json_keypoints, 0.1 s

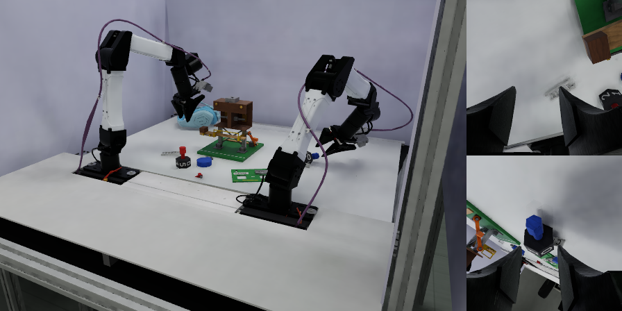R 395 -327 55, 13 54 -83, -58 -64 -50, 43. L 336 213 128, 31 -11 -94, -42 -91 -4, 52. Camera -878 -591 513, 84 41 -36, 44 -90 0
{"right": {"points": [379.4, -391.6, 155.2, 412.6, -307.1, 70.7, 376.5, -347.5, 39.3]}, "left": {"points": [298.5, 226.2, 240.9, 320.6, 180.8, 126.2, 351.0, 245.8, 128.9]}}

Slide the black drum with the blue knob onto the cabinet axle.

{"right": {"points": [380.5, -390.7, 155.5, 413.5, -306.3, 71.0, 377.9, -346.5, 39.7]}, "left": {"points": [298.4, 226.2, 240.9, 320.5, 180.5, 126.3, 351.1, 246.0, 129.0]}}
